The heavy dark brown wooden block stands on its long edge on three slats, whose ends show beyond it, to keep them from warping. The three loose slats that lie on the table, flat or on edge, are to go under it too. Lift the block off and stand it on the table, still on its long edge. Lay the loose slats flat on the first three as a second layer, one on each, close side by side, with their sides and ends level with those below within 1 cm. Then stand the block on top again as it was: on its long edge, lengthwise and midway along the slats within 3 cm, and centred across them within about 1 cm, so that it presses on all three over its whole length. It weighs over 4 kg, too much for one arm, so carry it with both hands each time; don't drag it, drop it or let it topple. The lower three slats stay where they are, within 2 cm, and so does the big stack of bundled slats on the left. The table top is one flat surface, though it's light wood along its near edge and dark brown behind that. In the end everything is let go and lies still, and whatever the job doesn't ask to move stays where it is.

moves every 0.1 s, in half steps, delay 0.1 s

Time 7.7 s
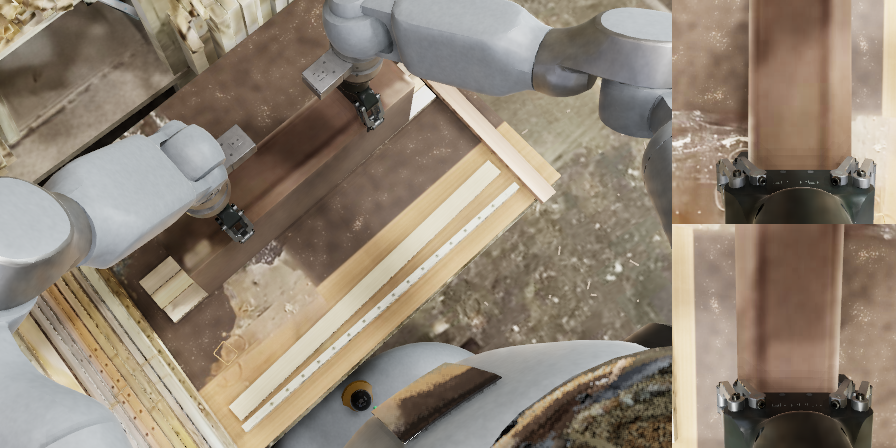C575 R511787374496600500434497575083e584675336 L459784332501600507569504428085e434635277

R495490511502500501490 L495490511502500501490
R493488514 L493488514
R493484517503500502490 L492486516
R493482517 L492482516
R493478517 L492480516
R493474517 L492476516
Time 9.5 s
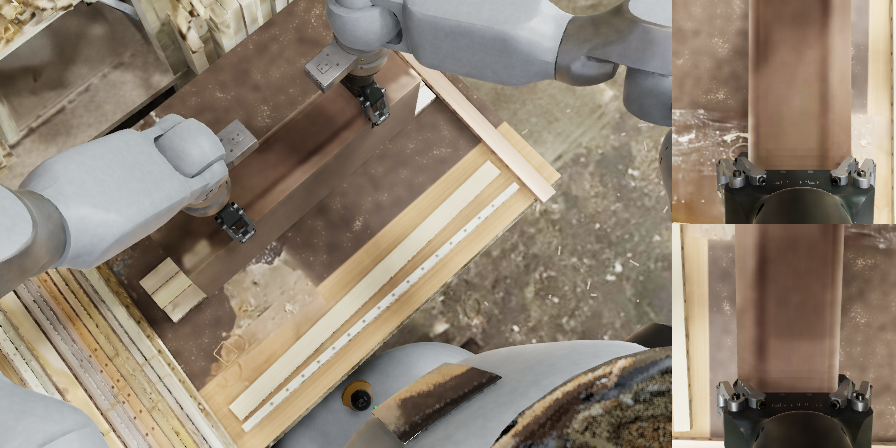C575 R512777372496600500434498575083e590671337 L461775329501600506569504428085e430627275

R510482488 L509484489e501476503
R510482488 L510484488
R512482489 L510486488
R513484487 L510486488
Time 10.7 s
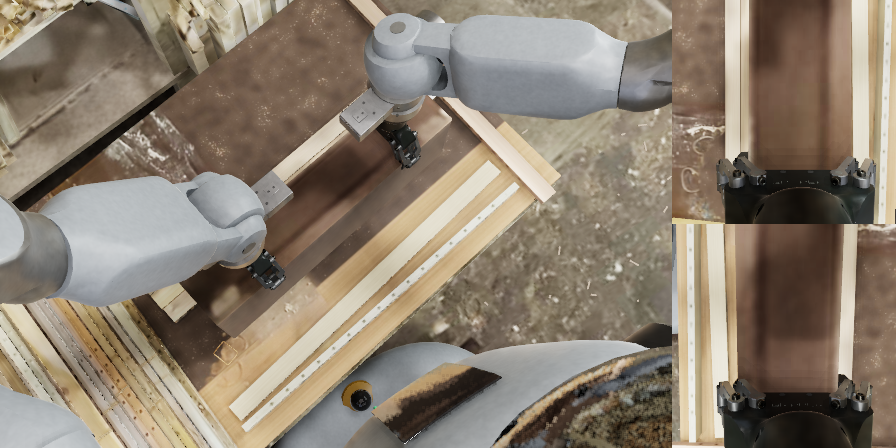C575 R523777354496600499434498575083e605671333 L472774312500600507569505428085e429625274

R512502493 L510506492
R508506498 L507512497
R503508502 L503512502e509504508
R499502509e505512489 L497506508e511496509
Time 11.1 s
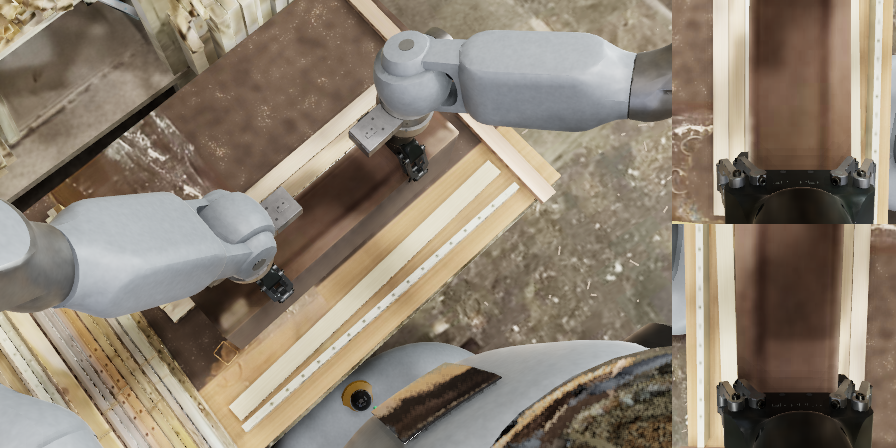C575 R526781350496600499434498575083e608672331 L475777309501600507569504428085e429627274

R497500512e503514488 L495504511
R494500513 L492506512
R494500513 L492506512
R492500512 L492506512
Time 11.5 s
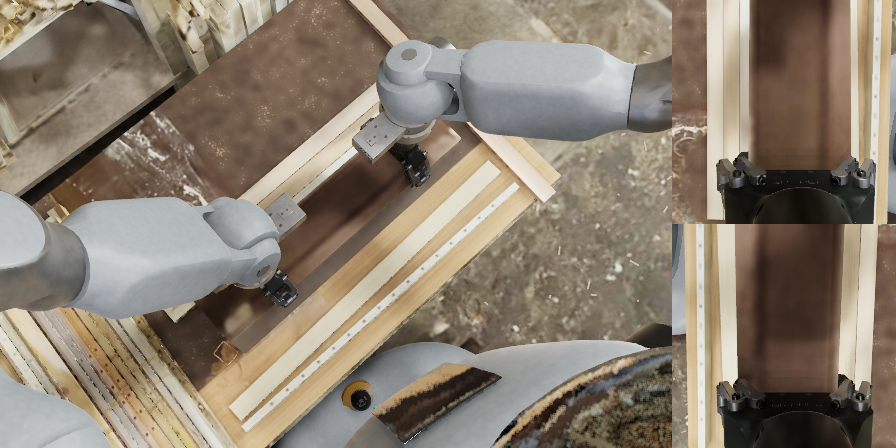C575 R527783349496600499434498575083e609674329 L476780307501600506569504428085e431629275

R493502514 L490506515
R492498516 L490502515
R493496514 L491500513
R493496514e499512490 L492500516
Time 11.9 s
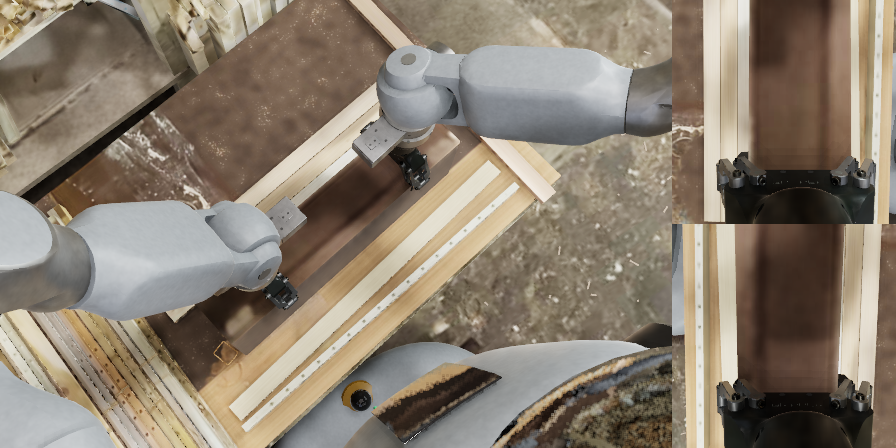C575 R527786349496600499434498575083e608675328 L476782307501600506569504428085e431631275

R493494514e501510491 L492498516
R493490514 L490494515
R492486516 L492492516
R492486516 L492492516
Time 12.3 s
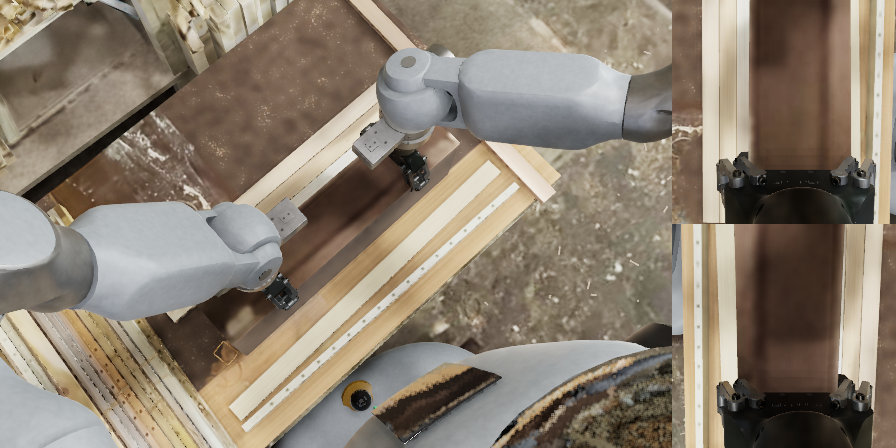C575 R527787349496600500434497575083e608677327 L476783307501600506569504428085e431631275

R492486516 L492492516
R492486516 L492492516
R492486516 L492492516
R492486516 L492492516
R493488514 L492496516
R493492514 L493500514
R493494514 L491502513504500501490
R491496513504500501490 L491504513
R493496514 L491504513
R494498513 L491504513
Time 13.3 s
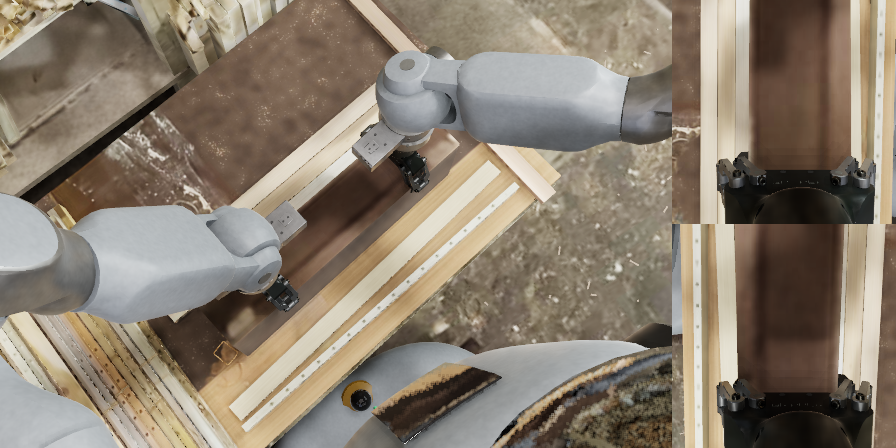C575 R527788349496600500434497575083e608678327 L476785307501600507569504428085e431633275

R493496514e499512490 L493502514
R493496514e499514487 L490500515e493506493
R492494512 L491498513e491504492
R496492509 L493498510
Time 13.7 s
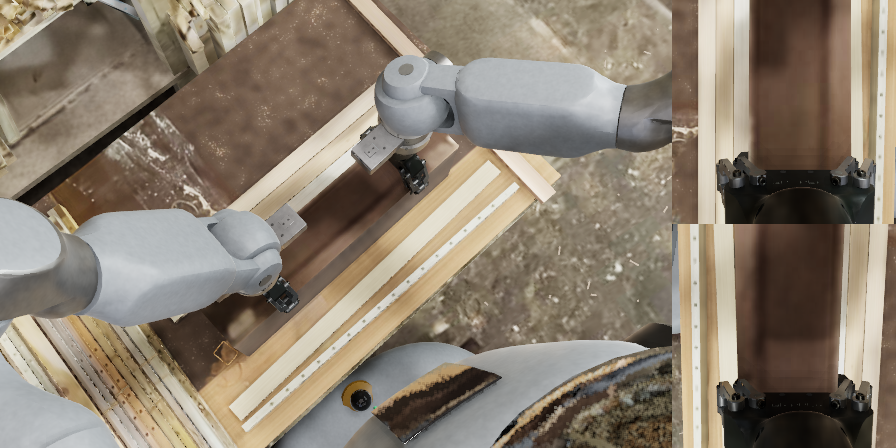C575 R528789349497600501434497575083e607680325 L476787307501600507569504428085e431635274

R496492509 L494498508503500499490
R496494507500500500490 L496498507
R498496503 L497500505500500500490
R499496502 L498500503
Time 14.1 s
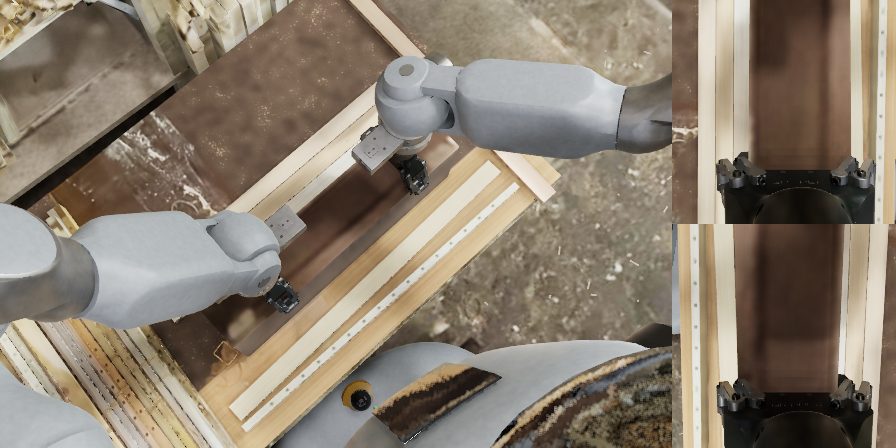C575 R528789349497600501434497575083e607680325 L476787307502600508569504428085e430635274

R498496503e501510491 L497500505
R498496503e501510491 L497500505
R498496503 L497500505
R498496503 L497500505
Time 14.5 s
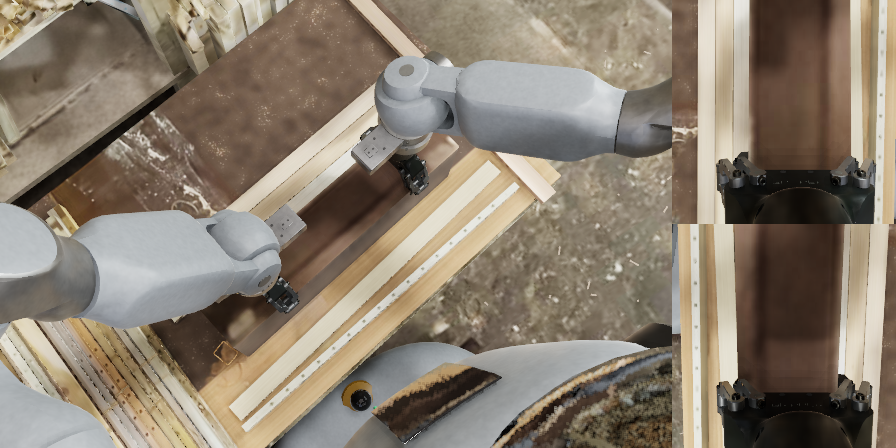C575 R528789349497600501434497575083e607681324 L476787307502600507569504428085e431635274

R498496503 L497500505
R498498503 L497500505
R498498503 L497500505
R498498503 L497500505
R499498502500500500520 L497500505500500500518
R499498502500500500520 L497500505500500500518
R498498503502500501517 L497500505502500501515
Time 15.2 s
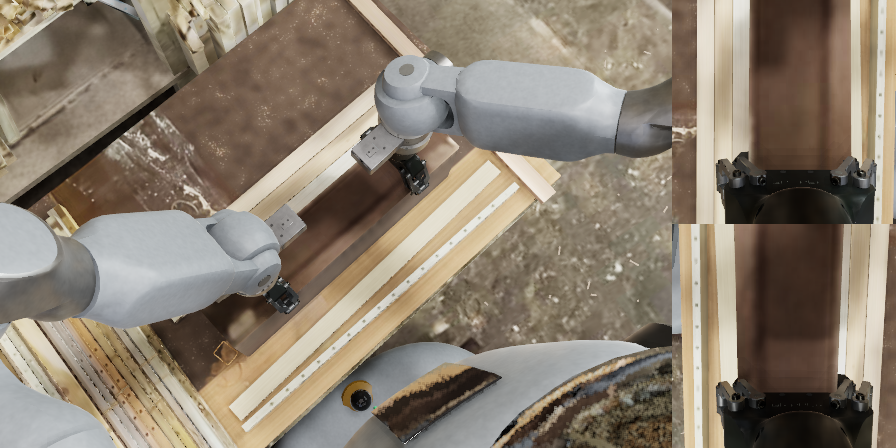C575 R527789349497600501434497575090e607681323 L476787307502600507569504428091e431635274

R502504494500500500506 L501498503500502500505
R504506493
R504506493
R503504495
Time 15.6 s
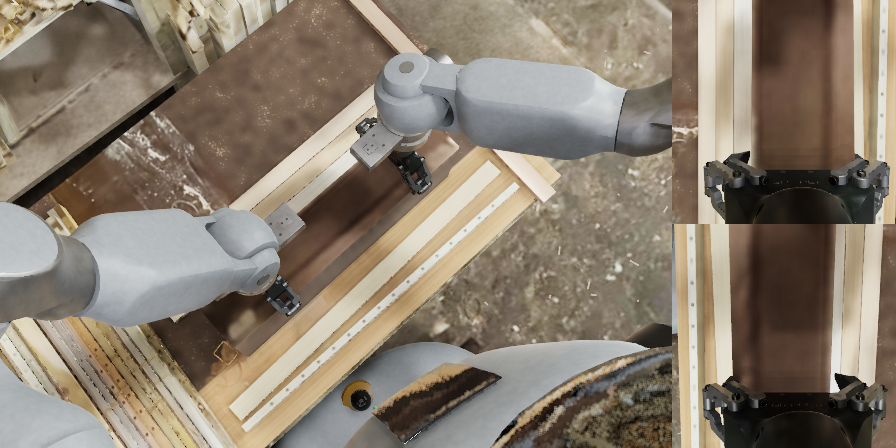C575 R527788350496600501434496575101e607681324 L476787307502600507569504428102e431635274

R502476497 L500484500
R501450498 L500468500
R496414502 L504446498
R492392504 L507430497
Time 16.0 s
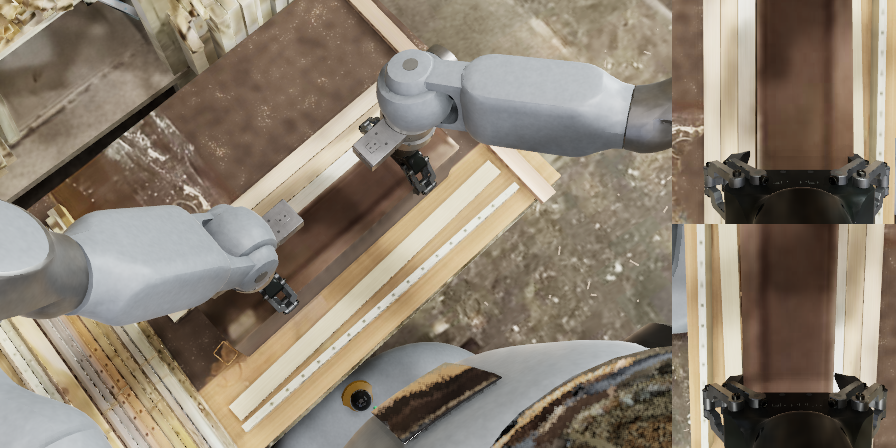C575 R529783348497600500435498576101e610679325 L475783307501600507569505427102e429631273

R495402516501500503460 L507420497
R500422522501500503460 L506418494
R512454532502516504468 L489432495
R514476538502530508487 L476450493
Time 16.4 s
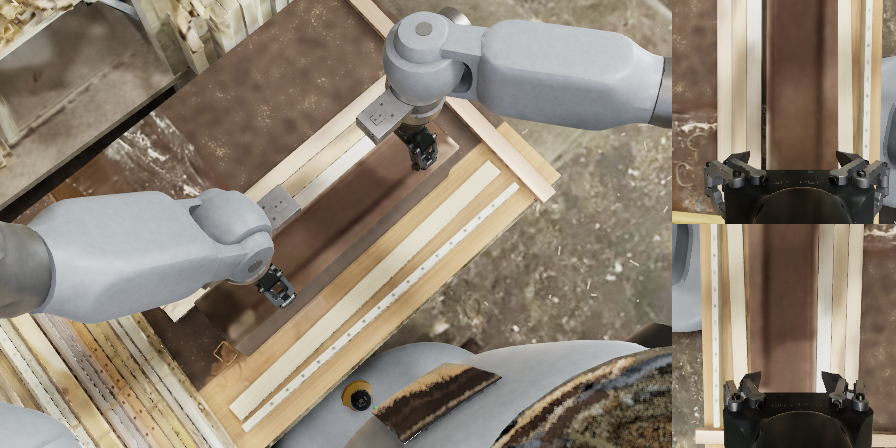C575 R529767350497600500435498576073e613673328 L475769307501600507569505428102e426621271

R522494546500536507500 L459476492e495452489
R529502555500536507500 L454492494e501462496
R531504561500538507500 L448498495
R535504559500538507500 L446500498
